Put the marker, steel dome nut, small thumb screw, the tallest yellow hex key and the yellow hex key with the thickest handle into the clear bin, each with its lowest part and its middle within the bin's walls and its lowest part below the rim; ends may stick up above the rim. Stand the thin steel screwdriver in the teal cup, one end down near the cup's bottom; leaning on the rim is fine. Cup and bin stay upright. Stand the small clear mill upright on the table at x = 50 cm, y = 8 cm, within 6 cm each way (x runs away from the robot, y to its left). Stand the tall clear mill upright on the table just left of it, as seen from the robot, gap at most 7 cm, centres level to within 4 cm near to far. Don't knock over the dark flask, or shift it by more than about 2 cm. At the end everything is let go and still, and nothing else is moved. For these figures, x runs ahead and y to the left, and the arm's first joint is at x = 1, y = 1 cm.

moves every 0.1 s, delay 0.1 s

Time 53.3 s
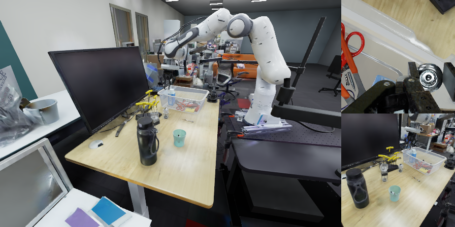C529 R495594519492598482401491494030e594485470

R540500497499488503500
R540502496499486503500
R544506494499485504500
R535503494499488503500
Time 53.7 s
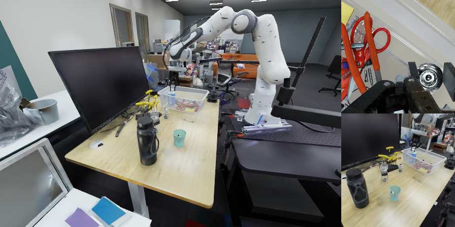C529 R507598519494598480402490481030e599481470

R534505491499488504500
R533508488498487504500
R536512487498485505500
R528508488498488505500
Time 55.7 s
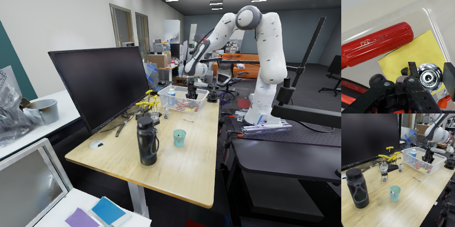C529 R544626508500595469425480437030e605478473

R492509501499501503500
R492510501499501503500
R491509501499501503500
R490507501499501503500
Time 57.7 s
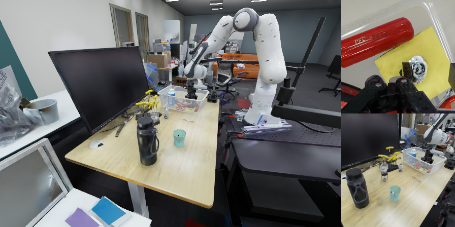C529 R542630508497595468425477438042e603480474

R497502500
R497502500
R497501500
R498501500
R498501501
R498501501
R498501501
R498501500
R498501500
R498502500
R498502500
R498501500
R498501501
R498501501
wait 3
R499487503
R499473506501499500500
R497456505504492500500
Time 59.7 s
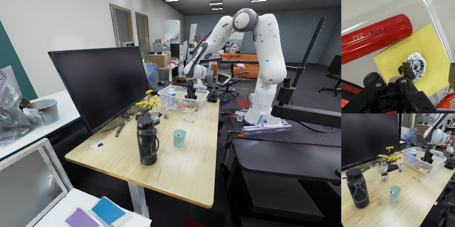C529 R541629509496595469425477438042e604480474

R498441503506485500500
R498435498508480499500
R498435494510478498500
R498441490510477498500
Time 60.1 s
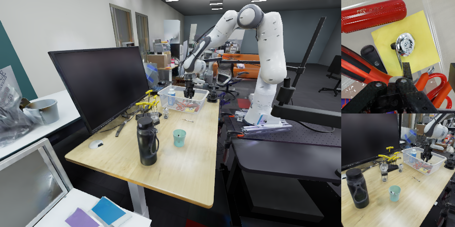C529 R537615511500597475438480424042e609476471

R499447489510477497500
R499455487509477496500
R499460485509476496500
R497466479507474497500
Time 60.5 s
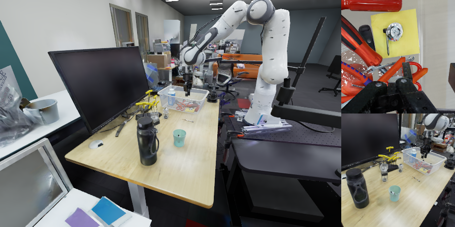C529 R534602507506599484458488410042e615471466

R496470474506473498500
R495474468505473498500
R495478465505473499500
R495482461504473499500
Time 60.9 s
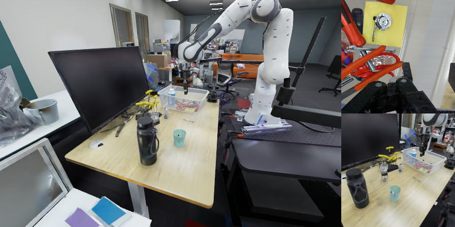C529 R529596498509599490484491402042e617470462

R496485459503473499500
R501488470503480499500
R501491471503481499485
R501493469503481500485
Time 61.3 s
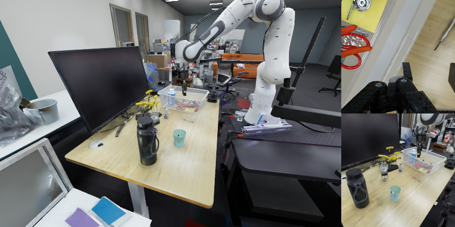C529 R525594486510599492507492401041e617469459

R501493472502483500486
R500495467502482501500
R499496465502481501500
R499497468503482501500
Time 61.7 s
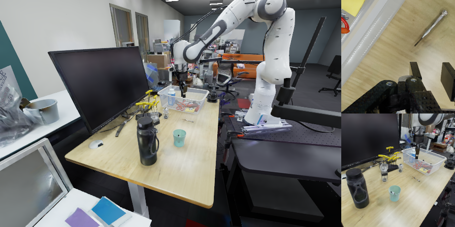C529 R522594475510599493525490404027e616469457

R498498465503482502500
R497499464503481502500
R498500468503482502500
R498502466503481502500
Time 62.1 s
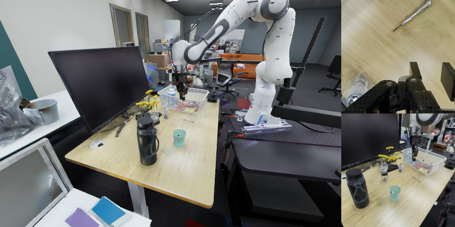C529 R519594462510599494542490410027e616469454

R497504465503480502500
R498505467503482502500
R497506465503482502500
R496506464503481503500
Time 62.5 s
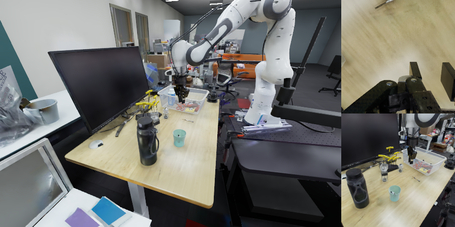C529 R517595450508600494558491419027e615470452

R496505466503482503500
R496505464503481503500
R495505463503481502500
R495505464503481502500
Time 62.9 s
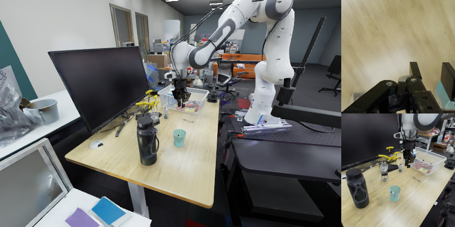C529 R516597437506600495572492432027e614470450

R493505462503481503500
R492505461503481503500
R492505462504482503500
R491505461504482503500
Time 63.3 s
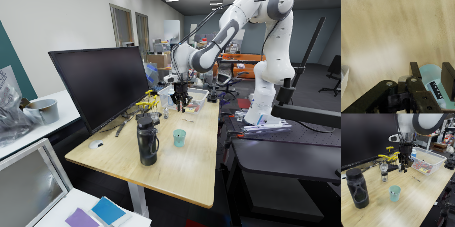C529 R515598423505600496584494446027e612471447

R491506459503481503500
R490506460503481503500
R491509464503483503500
R491511470503485503500
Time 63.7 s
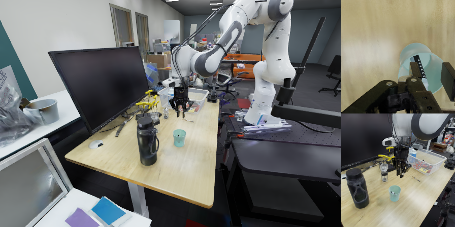C529 R513600410503600497592496462027e608473444

R492511475503487503500
R492510481503489503500
R493507487504492502500
R495508493504494502500
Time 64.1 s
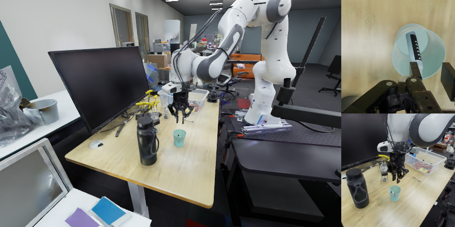C529 R512603402501600497596498472027e605475442

R495508497503496502500
R496509499503497502500
R497509501503497502500
R497509501503498501500
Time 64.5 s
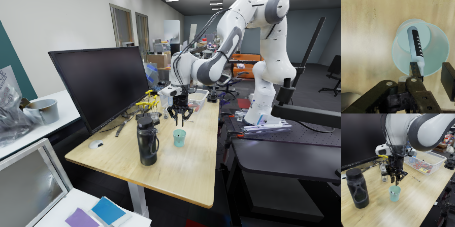C529 R511606401501600497597498474027e603477442

R498509500503498501500
R497508500503498501500
R497505501503498502500
R497502501503498502500
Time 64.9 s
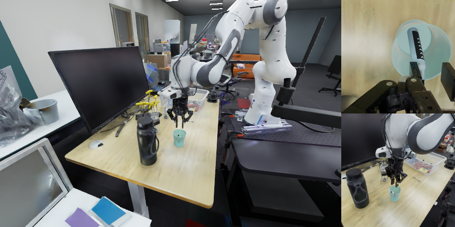C529 R511608401502600497597498475027e602478441

R497500501503498502500
R498499501503498502500
R498499502503498502500
R498499502503498502500
R498499502503498501500
R499499502503498501500
R499499502503498501500
R499499502503499501500
R499499502503499501500
R499499502503499501500
R499499502503499501500
R499499502503499501500
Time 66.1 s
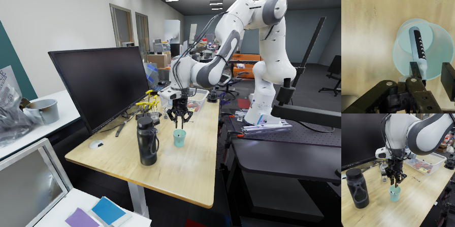C529 R511609401501600497597498475027e601478441

R499499502503499501500
hold
hold
hold
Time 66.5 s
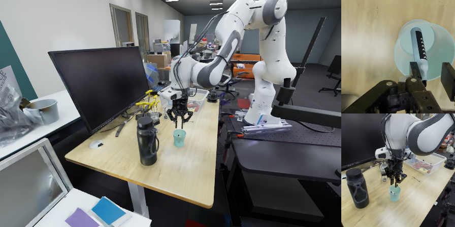C529 R511609400500600499597500478027e601478441

hold
hold
hold
hold
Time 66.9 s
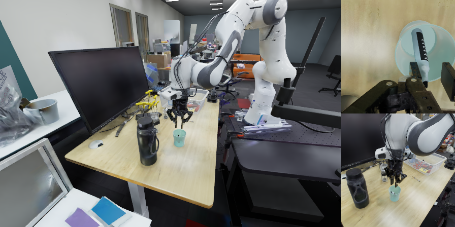C529 R510609401500600500597500476027e601478441

hold
R502507500500497500500
R502515500500493500500
R502524500500492500500
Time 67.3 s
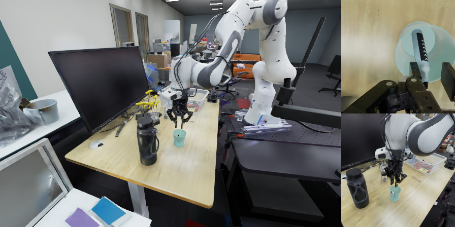C529 R511609401500600501597500477027e600479441

R502531499499491500500
R500534499499493501500
R500535499499494501500
R499532499498496501500
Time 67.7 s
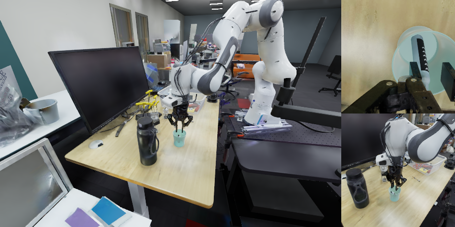C529 R511618401501600502598500482027e597482440

R499529499498497501500
R498519499498497501500
R498510499499498501500
R497503498
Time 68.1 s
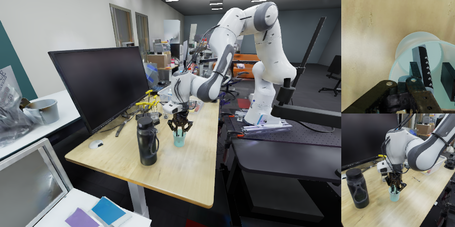C529 R512625402501600501599499483027e593485440

R497500498499498502500
R497499498499498502473
R498500498499498501473
R498500499498498501475
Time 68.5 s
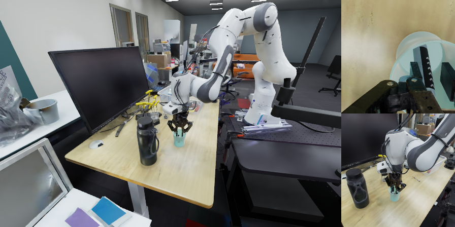C529 R512625401501600501599499484016e593485440

R498500499498498501485
R499500499498498501485
R499501499498498501485
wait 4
R499487499
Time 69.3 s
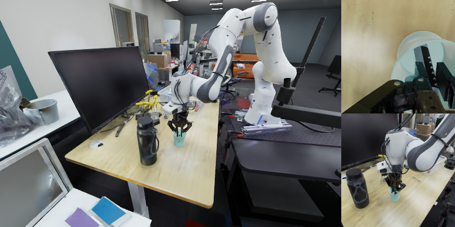C529 R511625401500600501599500484016e593485440

R500473500
R501454500
R504438500
R509430509500503498490
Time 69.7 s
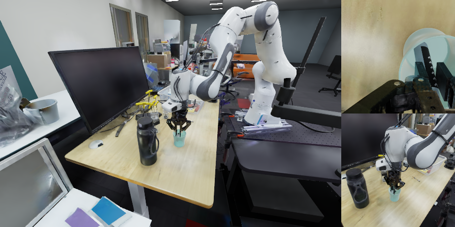C529 R509618401499600501599501486016e596482441

R512429517500505496490
R516443529501507494490
R518457537501509493490
R519470541501511492490
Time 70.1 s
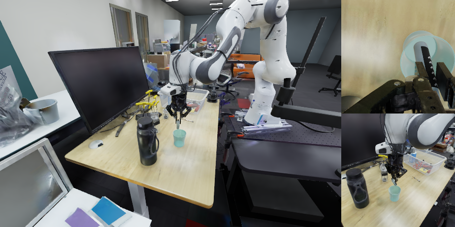C529 R510600408502600503598499480016e604476443

R517482530500508494490
R517485531501508494490
R519484533501509493490
R521481539501511492490
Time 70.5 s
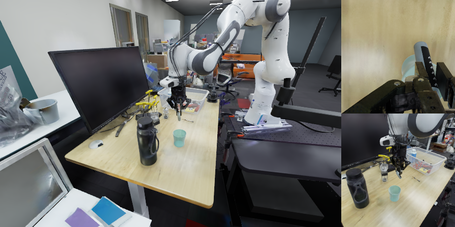C529 R512597419508600505596494472016e607474446

R518481530500510494490
R517480531500510495490
R519481532501511494490
R521481537501512493490
